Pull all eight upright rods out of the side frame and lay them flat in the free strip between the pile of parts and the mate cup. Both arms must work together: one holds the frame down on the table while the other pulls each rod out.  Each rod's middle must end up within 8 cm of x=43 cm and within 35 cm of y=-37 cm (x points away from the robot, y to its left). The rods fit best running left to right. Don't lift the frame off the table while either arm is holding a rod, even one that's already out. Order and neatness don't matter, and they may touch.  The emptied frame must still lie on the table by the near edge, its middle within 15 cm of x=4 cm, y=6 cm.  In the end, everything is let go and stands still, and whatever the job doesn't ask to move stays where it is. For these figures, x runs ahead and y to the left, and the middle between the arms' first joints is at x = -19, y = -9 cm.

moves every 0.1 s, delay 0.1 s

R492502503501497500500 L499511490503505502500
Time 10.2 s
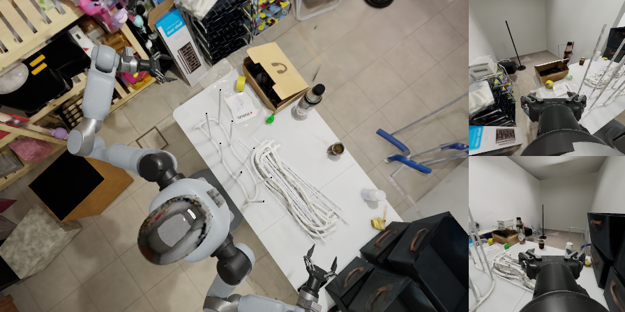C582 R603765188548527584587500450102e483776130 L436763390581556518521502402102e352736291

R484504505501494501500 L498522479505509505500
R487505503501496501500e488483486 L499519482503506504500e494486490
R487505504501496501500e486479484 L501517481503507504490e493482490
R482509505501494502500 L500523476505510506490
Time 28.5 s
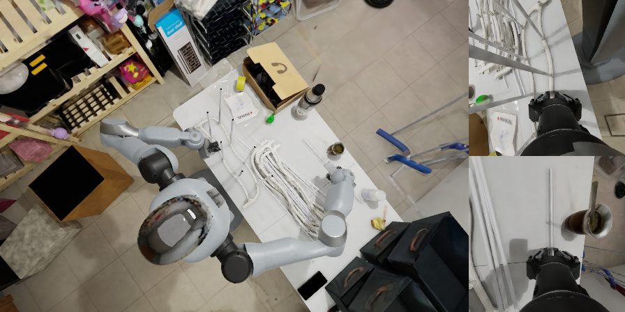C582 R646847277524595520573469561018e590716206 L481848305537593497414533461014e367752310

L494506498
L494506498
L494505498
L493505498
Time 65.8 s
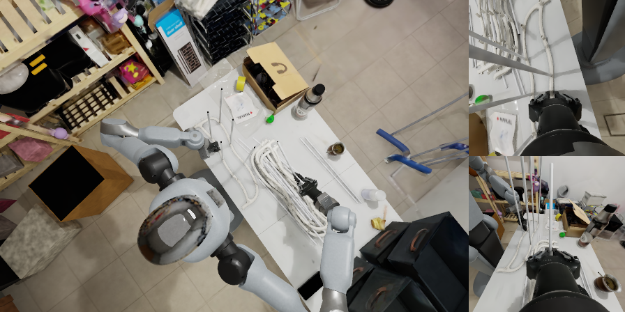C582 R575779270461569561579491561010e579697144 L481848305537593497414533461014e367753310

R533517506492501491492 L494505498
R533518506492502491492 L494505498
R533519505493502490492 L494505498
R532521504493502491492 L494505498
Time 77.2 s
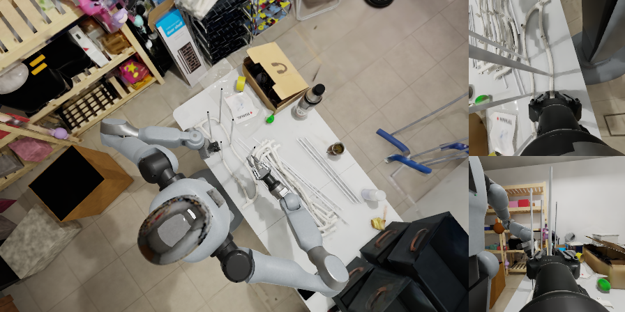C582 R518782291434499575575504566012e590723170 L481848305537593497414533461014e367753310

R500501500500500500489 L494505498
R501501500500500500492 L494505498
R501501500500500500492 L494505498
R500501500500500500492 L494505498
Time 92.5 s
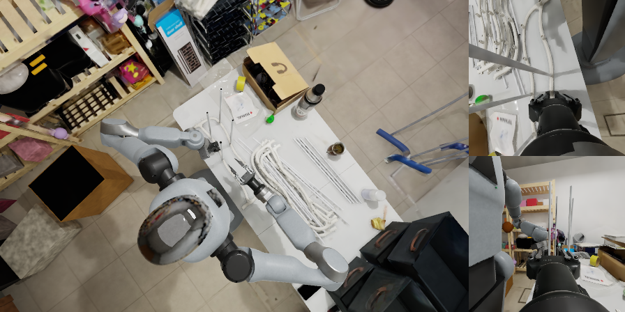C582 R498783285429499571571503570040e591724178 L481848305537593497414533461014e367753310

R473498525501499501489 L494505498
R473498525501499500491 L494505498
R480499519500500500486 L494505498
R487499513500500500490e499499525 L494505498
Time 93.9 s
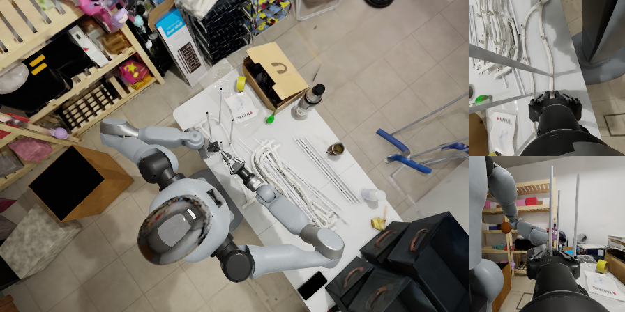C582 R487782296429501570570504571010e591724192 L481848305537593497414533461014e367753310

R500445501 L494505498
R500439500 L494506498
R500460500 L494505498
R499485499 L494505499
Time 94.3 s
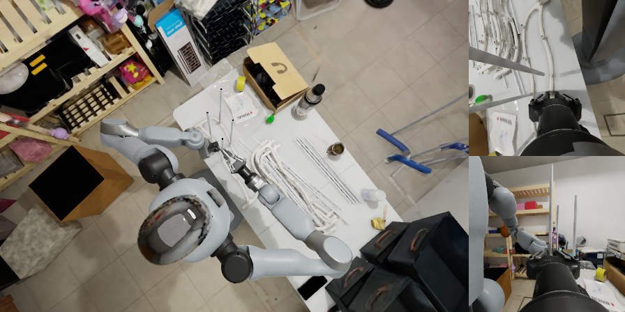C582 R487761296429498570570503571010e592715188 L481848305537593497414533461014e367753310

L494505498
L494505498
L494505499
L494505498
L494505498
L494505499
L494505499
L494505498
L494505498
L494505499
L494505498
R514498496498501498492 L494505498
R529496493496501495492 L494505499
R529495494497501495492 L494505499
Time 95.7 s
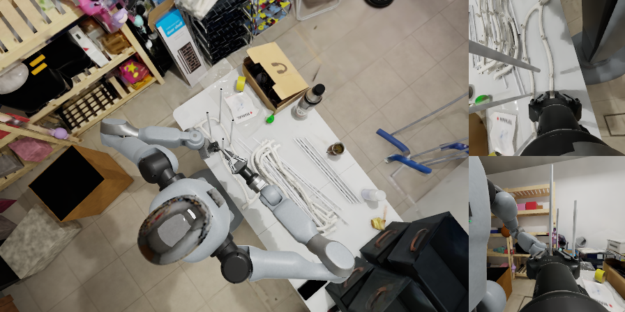C582 R492761294429503570570503571010e592710182 L481848305537593497414533461014e367753310

R529497495496501494492e496485468 L494505498
R532501494493502492492e494484466 L494505498
R536498497494503492492 L494505499
R535500496494501492492 L494505498
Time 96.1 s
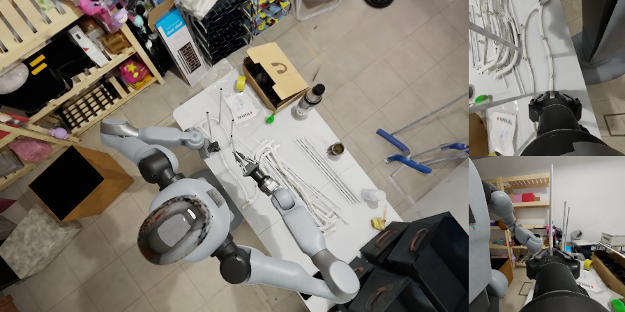C582 R504761292431515571572502569010e590702170 L481848305537593497414533461014e367753310

R537505496493501491492 L494505498
R538505498494503491492 L494505499
R536506498494503491492 L494505499
R536508498493502491492 L494505498
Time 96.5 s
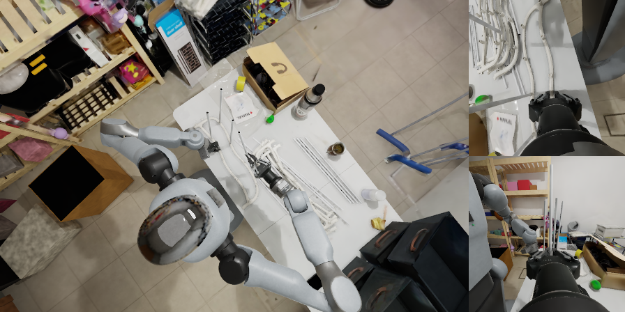C582 R518763290435531570573501568010e587696162 L481848305537593497414533461014e367753310

R537507499493502492492 L494505498
R537509499493502492492 L494505499
R537511499493502491492 L494505498
R536510499493502491492 L494505498
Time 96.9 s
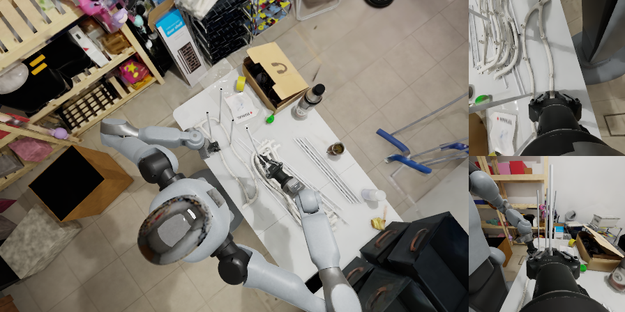C582 R533767289441546567575499566010e585691160 L481848305537593497414533461014e367753310

R535511499493501491492e499495500 L494505499
R535513499493501491492e500495503 L494505498
R534511501494502492492 L494505498
R534513500493502491492 L494505498
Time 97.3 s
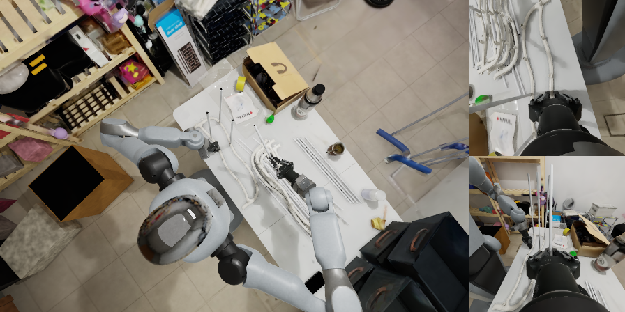C582 R546772289449559563576497565010e585688161 L481848305537593497414533461014e367753310

R535515499493502491492 L494505498
R533514499493501492492 L494505498
R533516499493501492492 L494505498
R534517499493502491492 L494505499
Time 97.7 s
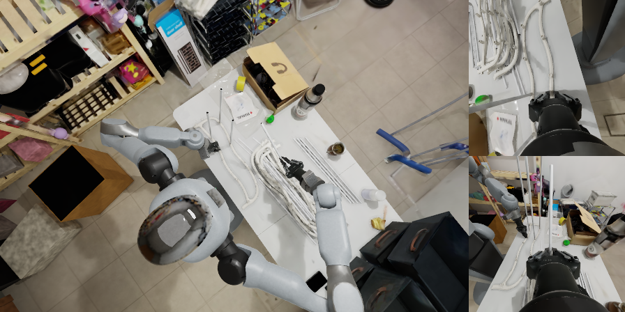C582 R559778288458570557576494564010e585685165 L481848305537593497414533461014e367753310

R533517499493502491492 L494505499
R532518499493501491492 L494505498
R532519499492501491492 L494505498
R531519498492501492492 L494505499
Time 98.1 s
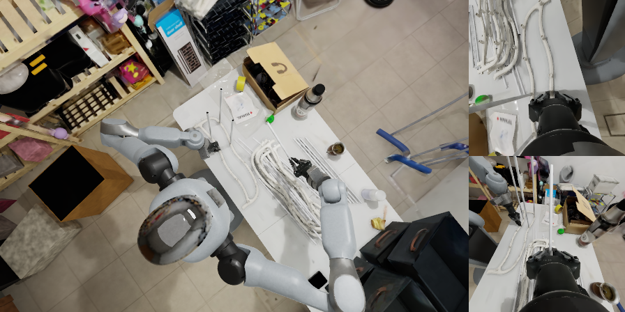C582 R573786287469581550577491563010e585682171 L481848305537593497414533461014e367753310

R530520499493501492492e503500517 L494505498
R532522498493502491492e503502518 L494505498
R529521499493502492492 L494505499
R528522500492501492492 L494505498
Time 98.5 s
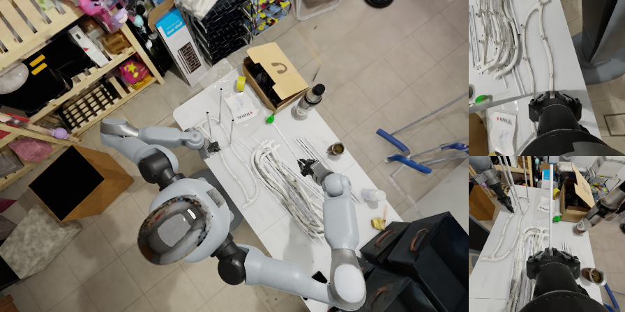C582 R585793287479588542577489563010e586682179 L481848305537593497414533461014e367753310

R529524499492501491492 L494505498
R528524498493501491492 L494505498
R528525498493502491492 L494505498
R528527498492502491492 L494505498
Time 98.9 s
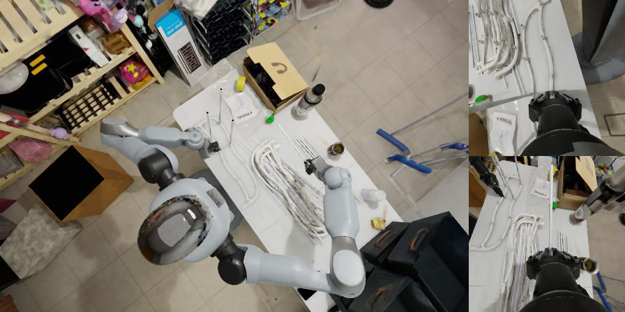C582 R596803286491594532577486562010e586682189 L481848305537593497414533461014e367753310

R525526498492501492492 L494505499
R525527498493501492492 L494505499
R525528498493501491492 L494505498
R523528497492501492492 L494505498
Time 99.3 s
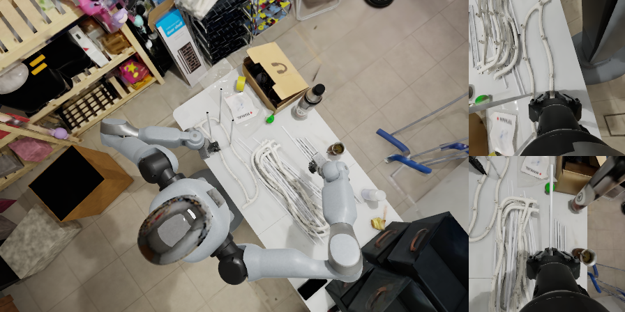C582 R606814285503597522576483562010e587685200 L481848305537593497414533461014e367753310

R521529498493501492492 L494505499
R522531498494501492492 L494505499
R519531497494501494492 L494505498
R518532498496501496492 L494505498
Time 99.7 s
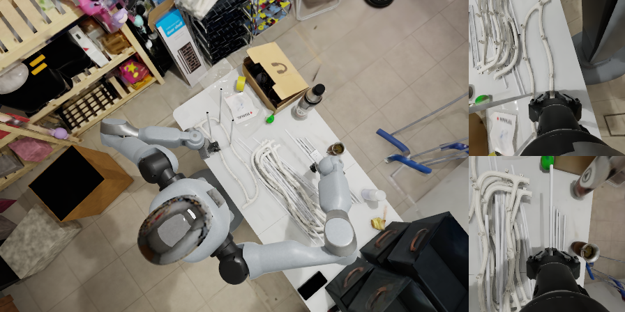C582 R614826284513598513576481563010e586692209 L481848305537593497414533461014e367753310

R517532499 L494505499
R515531497 L494505498
R511520498 L494505498
R508516499 L494505499
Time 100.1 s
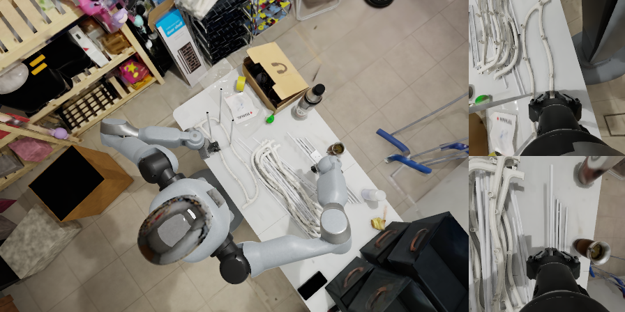C582 R619837284515598512576481563010e587700214 L481848305537593497414533461014e367753310

R506516500 L494505498
R505517498 L494505498
R505513499 L494505498
R505510500 L494505499
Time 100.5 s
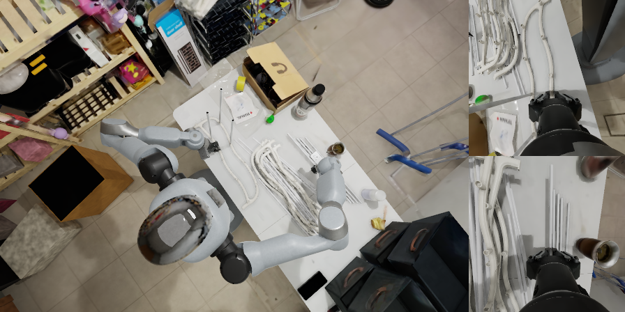C582 R621842283515598512576481562010e587704215 L481848305537593497414533461014e367753310

R503508500 L494505498
R502507499 L494505498
R502507499 L494505499
R503506500 L494505499
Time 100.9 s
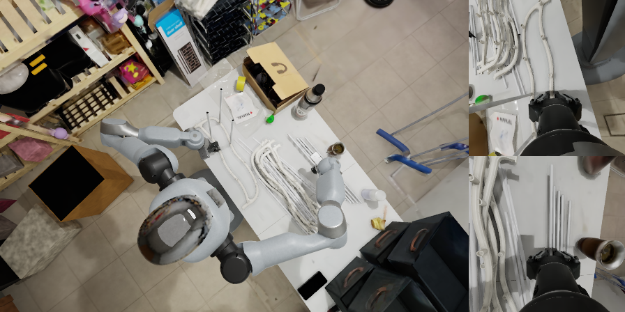C582 R622845283515598512576481562010e587707216 L481848305537593497414533461014e367753310

R503506500 L494505498
R502506500 L494505498
R501504500 L494505499
R501502500500499500514 L494505498
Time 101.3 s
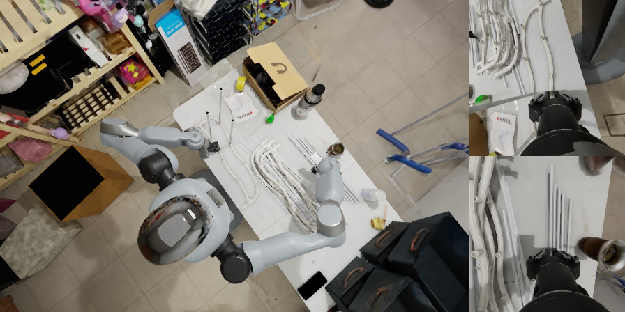C582 R623847283515598512576481562010e587708216 L481848305537593497414533461014e367753310

R501500500500499500510 L494505498
R501501499500500500507 L494505499
L494505498
L494505498
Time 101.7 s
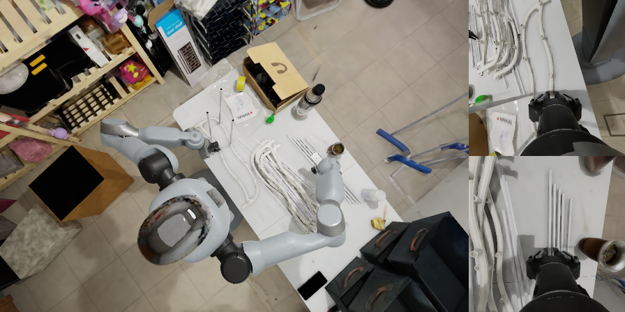C582 R623847283515598512576481563019e587709216 L481848305537593497414533461014e367753310

L494505499
L494505499
L494505498
L494505498
L494505499
L494505499
L494505498
L494505498
L494505499
L494505498
L494505498
L494505499
L494505498
L494505498
L494505499
R495481499503499503500 L494505499
R490463497507499507500 L494505498
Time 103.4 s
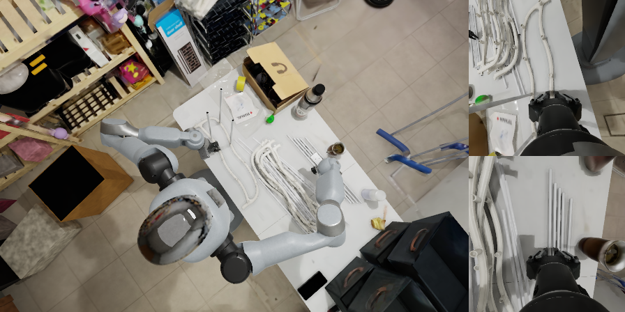C582 R622846283513598513575482563019e588706213 L481848305537593497414533461014e367753310

R479452501511499511500 L494505498
R466452505513498514500 L494505499
R454459509514498515500 L494505498
R451464511514498514500 L494505498
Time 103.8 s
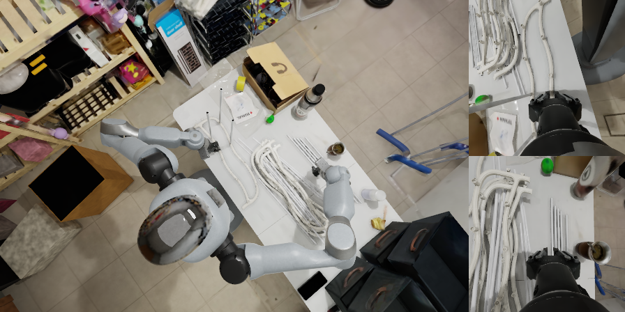C582 R611827284495595531577484561019e590698198 L481848305537593497414533461014e367753310

R447467511514498515506 L494505499
R448466512514498515506e502503462 L494505498
R449467511514498515509e501507464 L494505498
R448466512514497515506 L494505498
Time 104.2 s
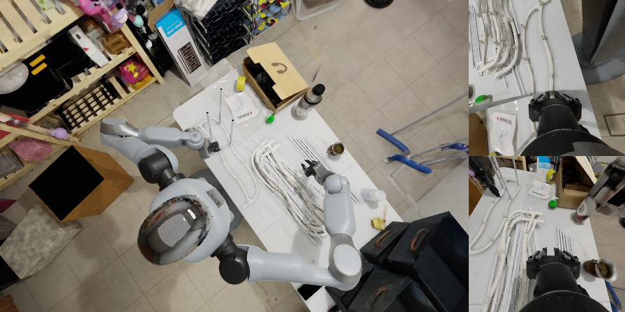C582 R590814289475584549579488560025e590697184 L481848305537593497414533461014e367753310

R448468510513497515509 L494505499
R448467511514498515506 L494505499
R448468510514498515508 L494505498
R448468510513498514506 L494505498
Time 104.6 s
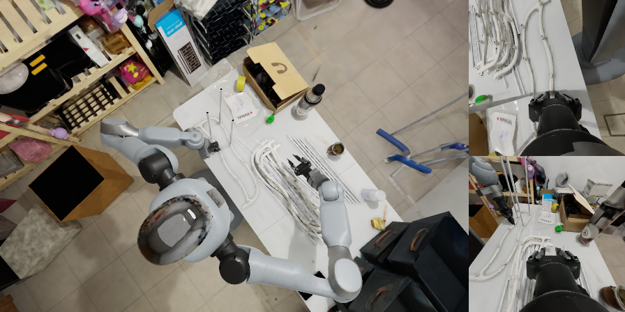C582 R570801293457565563579493561034e590700174 L481848305537593497414533461014e367753310

R448468510513497514507 L494505499
R448467510514497515505e500519487 L494505498
R456476508512498513505e500519491 L494505498
R461483507509499510500 L494505499
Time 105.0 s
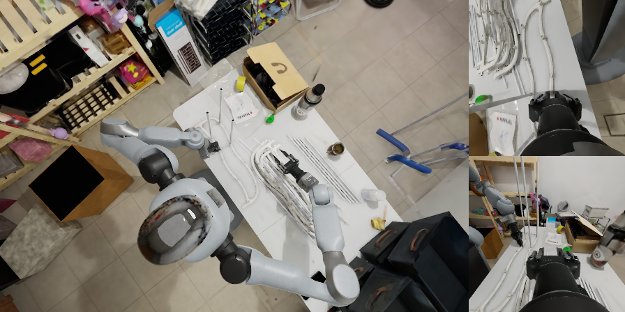C582 R550789297445543571578497562042e590706169 L481848305537593497414533461014e367753310

R464485506508498509500 L494505498
R463488506509498510500 L494505498
R463494507508498509500 L494505499
R461497506508498509500 L494505498
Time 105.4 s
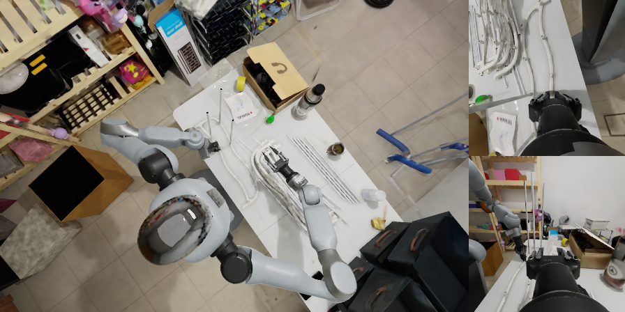C582 R537784300439526575577499563043e591712171 L481848305537593497414533461014e367753310

R461496507508498509500e503513523 L494505498
R460499506508498510500e503515526 L494505498
R463501505507498509500 L494505498
R476503502504498505500 L494505499
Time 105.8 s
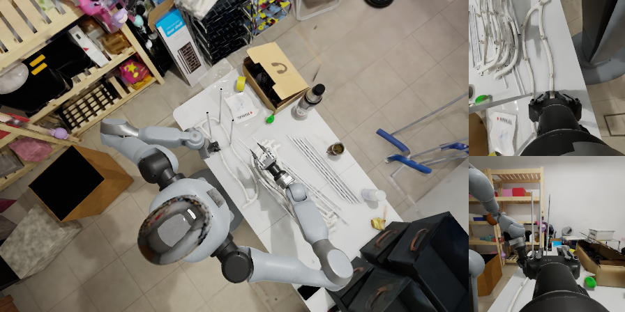C582 R522783303435508576576502565043e592718178 L481848305537593497414533461014e367753310

R482501503503499503500 L494505499
R483498505503500503500 L494505498
R481499503502499503500e500505515 L494505498
R484498503502499502500e500502514 L494505499
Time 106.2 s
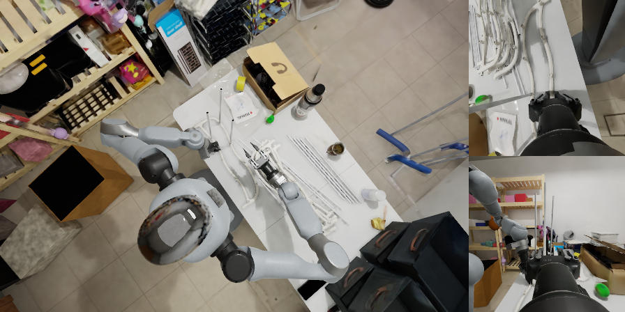C582 R516783304435503576576502565043e592723183 L481848305537593497414533461014e367753310

R487500502501499502500 L494505498
R489500501 L494505498
R491500501501499501500 L494505499
R492498501 L494505499
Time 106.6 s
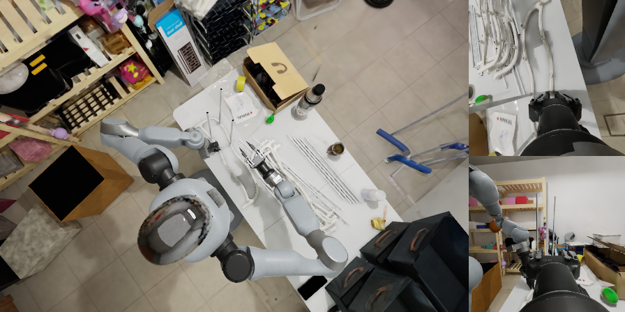C582 R512783304434501575575503566043e591724186 L481848305537593497414533461014e367753310

R493498502501499501500 L494505498
R493498502 L494505498
R492499502502500501500 L494505499
R495498501 L494505498
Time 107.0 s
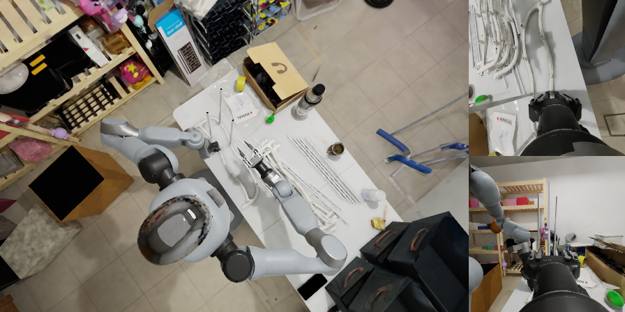C582 R509783305434499575575503566043e591725187 L481848305537593497414533461014e367753310

R496499500 L494505498
R499498501e500496505 L494505498
R499498501e500496504 L494505498
L494505498
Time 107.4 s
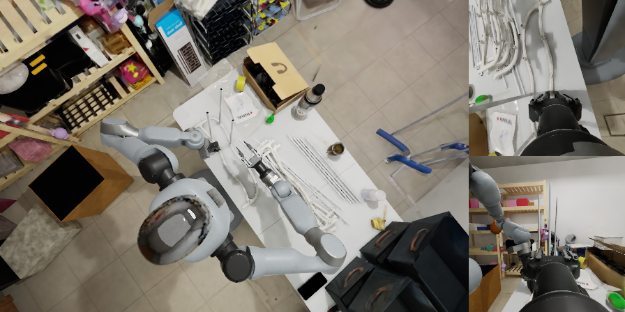C582 R509783305434498575575503566043e591726189 L481848305537593497414533461014e367753310

L494505499
L494505499
L494505498
L494505498
L494505499
L494505499
L494505498
L494505498
L494505499
R490499511500500500492 L494505499
R481499523500500500492 L494505498
R475497527500499500487 L494505498
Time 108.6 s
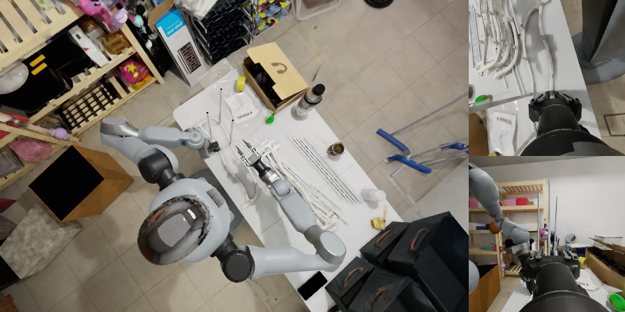C582 R505783310434498575575503566038e591727193 L481848305537593497414533461014e367753310

R476498527500499500491 L494505499
R482498521501500501486 L494505498
R488499515501500501490 L494505498
R495500507500500500474e498498511 L494505498
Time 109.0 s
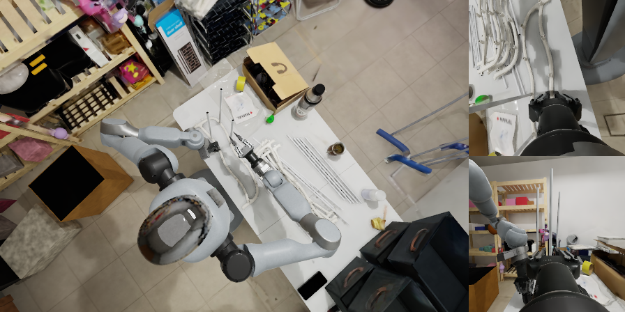C582 R497782318434498575575503566022e589729202 L481848305537593497414533461014e367753310

R499499503500500500478e500495507 L494505498
R500500500500500500489 L494505499
R500500500500500500492 L494505499
R500500500500500500492 L494505498
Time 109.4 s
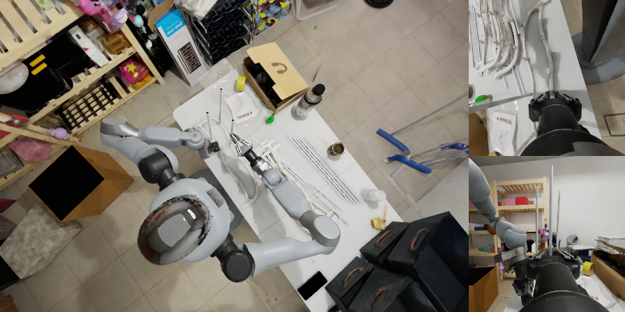C582 R497782319434498575575503566010e589728204 L481848305537593497414533461014e367753310

R500500500500500500492 L494505498
R501496500 L494505499
R501492500 L494505498
R501479499 L494505498
R501466500 L494505498
R500444501 L494505499
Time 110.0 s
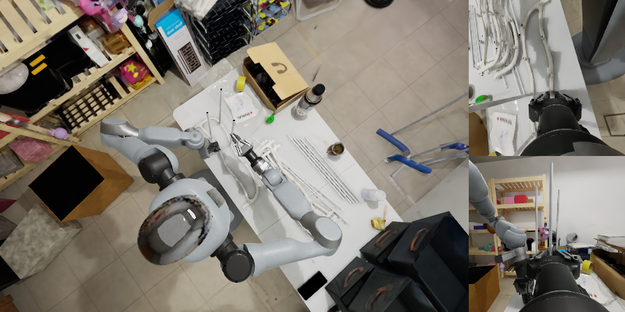C582 R498777319434499575575503566010e590723203 L481848305537593497414533461014e367753310

R500438500 L494505499
R500460498 L494505499
R499485498 L494505499
L494505499
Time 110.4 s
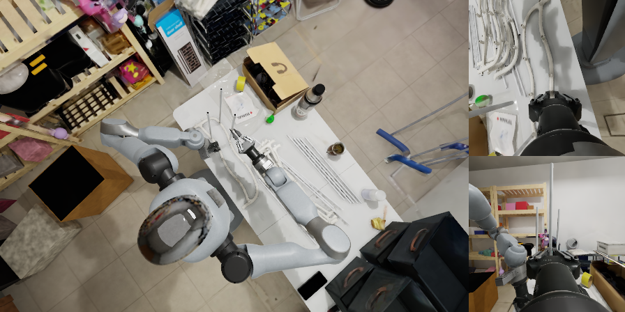C582 R498761319434498575575502566010e591715199 L481848305537593497414533461014e367753310

L494505499
L494505499
L494505499
L494505499
L494505499
L494505499
L494505499
L494505499
L494505499
L494505499
R514498496497500498492 L494505499
R528496491495501495492 L494505499
R529493493497502495492 L494505499
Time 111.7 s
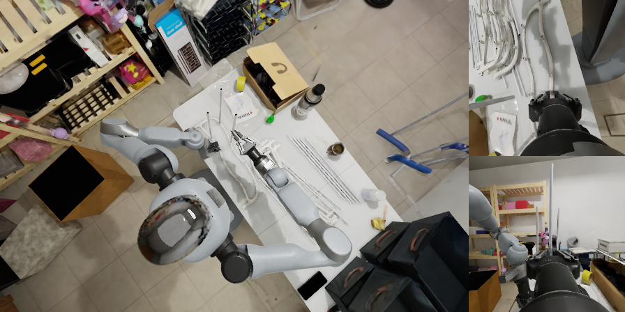C582 R503761317434503575575503566010e592711195 L481848305537593497414533461014e367753310

R527496493495501494492 L494505499
R531501491493500492492 L494505499
R536499493494501491492 L494505499
R536502493493502491492 L494505499
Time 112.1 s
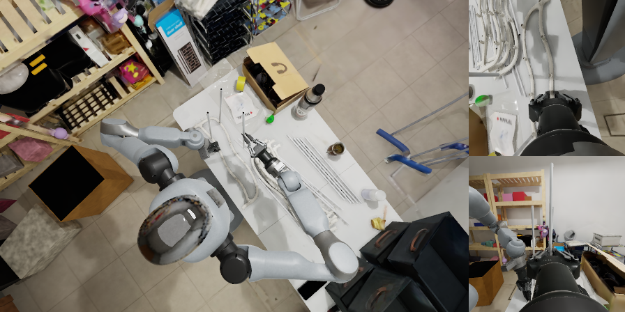C582 R515761313435516575576502565010e591702186 L481848305537593497414533461014e367753310

R536504493492502491492 L494505499
R535504493493502491492 L494505499
R535506494493501491492e496488484 L494505499
R536508493492501491492e496489487 L494505499
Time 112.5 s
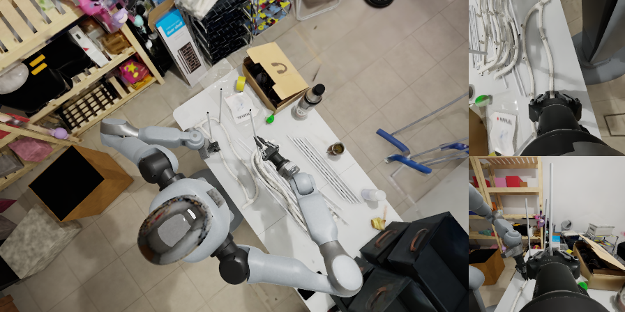C582 R528765309439533572577500564010e590695179 L481848305537593497414533461014e367753310

R536506495493502491492 L494505499
R535507495493502491492 L494505499
R535511494492501491492 L494505499
R534511494493501491492 L494505499
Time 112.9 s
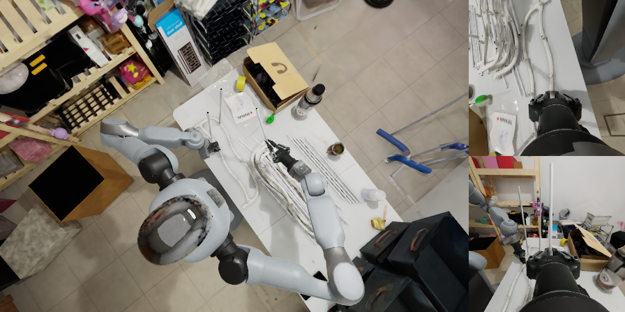C582 R542769306446549568578498563010e588690176 L481848305537593497414533461014e367753310

R534512494493501491492 L494505499
R533514494492501491492 L494505499
R532513495492501491492 L494505499
R531514495492501491492 L494505499
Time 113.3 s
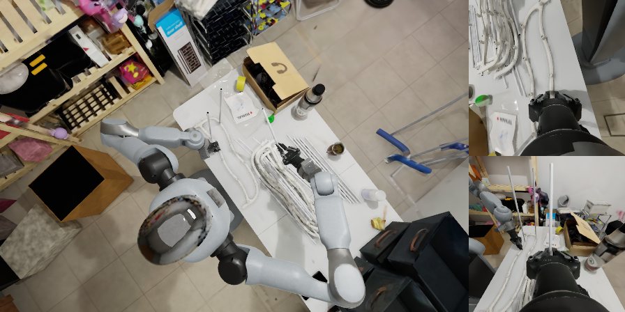C582 R555775303453562563578496562010e587686177 L481848305537593497414533461014e367753310

R533516494492501491492e499495506 L494505499
R532516494493501491492e500497507 L494505499
R531516496493502491492 L494505499
R530519495492501491492 L494505499
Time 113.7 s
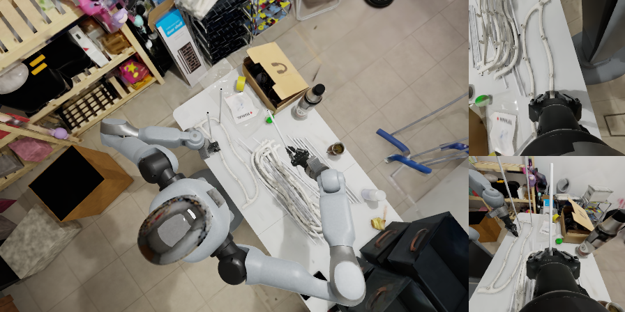C582 R567782300463574556579493562010e587684180 L481848305537593497414533461014e367753310

R529518495492501491492 L494505499
R529519494492501491492 L494505499
R529520494492501491492 L494505499
R528521495492501491492 L494505499
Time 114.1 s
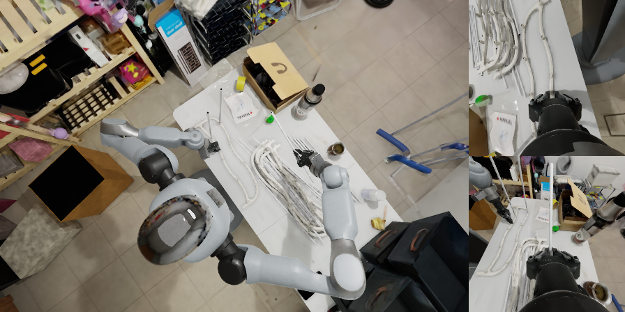C582 R579790298473584546578491561010e586682186 L481848305537593497414533461014e367753310

R527522495492501491492 L494505499
R527524494492501491492 L494505499
R526524494492501492492 L494505499
R524525495492501492492 L494505499
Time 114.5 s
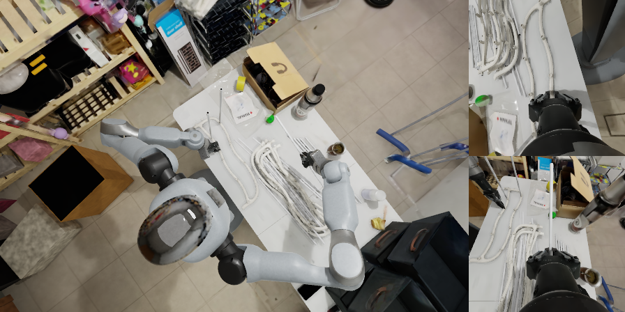C582 R589800295485592536578489562010e586681194 L481848305537593497414533461014e367753310

R525526495491501491492 L494505499
R523525495492500491492e501510520 L494505499
R522526496492500491492e501512521 L494505499
R521528497492501491492 L494505499
